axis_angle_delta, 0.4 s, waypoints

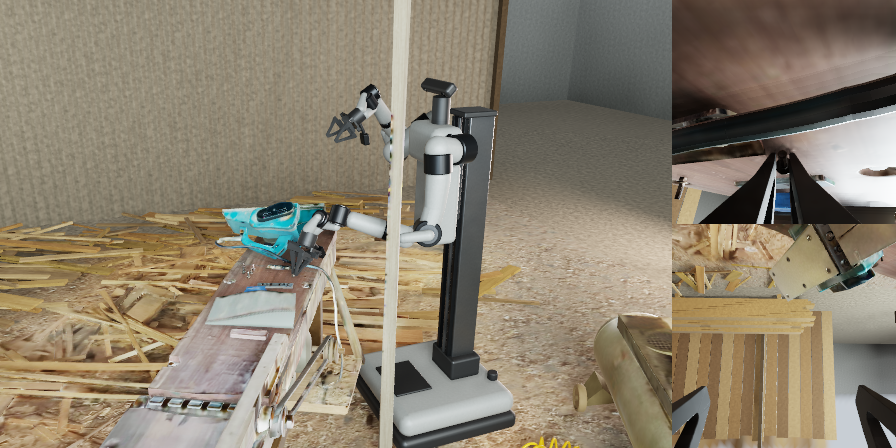R 282 -252 372, 80 0 -60, -1 100 -2, 89. L 526 79 14, 45 26 -85, -58 81 -6, 8. Camera 982 1775 818, -31 -89 -34, -94 33 0

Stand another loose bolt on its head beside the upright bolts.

left position: 0.0 0.0 0.6; rotation: -0.59 0.57 -0.57 0.1; gripper: 0.0
